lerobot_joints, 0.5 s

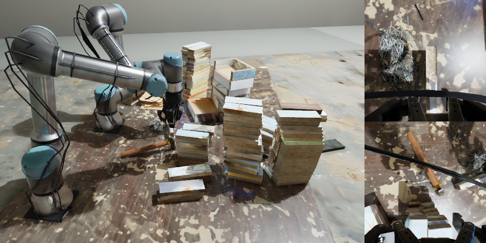R joints 114 -81 99 -110 -86 28, 436 53 201, -1 8 -100, 8 99 8, 79. L joints 65 -93 138 -135 -90 50, 374 275 46, -1 0 -100, 97 25 -1, 44. Camera 613 -978 819, -12 85 -51, 99 14 0
{"right_j1.pos": 114.1, "right_j2.pos": -81.0, "right_j3.pos": 99.4, "right_j4.pos": -109.8, "right_j5.pos": -85.9, "right_j6.pos": 28.3, "right_grip.pos": 90, "left_j1.pos": 64.8, "left_j2.pos": -93.2, "left_j3.pos": 138.3, "left_j4.pos": -134.7, "left_j5.pos": -90.1, "left_j6.pos": 50.0, "left_grip.pos": 50}

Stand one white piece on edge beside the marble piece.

{"right_j1.pos": 113.3, "right_j2.pos": -80.8, "right_j3.pos": 96.6, "right_j4.pos": -105.6, "right_j5.pos": -90.2, "right_j6.pos": 28.7, "right_grip.pos": 90, "left_j1.pos": 64.8, "left_j2.pos": -97.2, "left_j3.pos": 136.0, "left_j4.pos": -128.5, "left_j5.pos": -90.0, "left_j6.pos": 49.6, "left_grip.pos": 51}
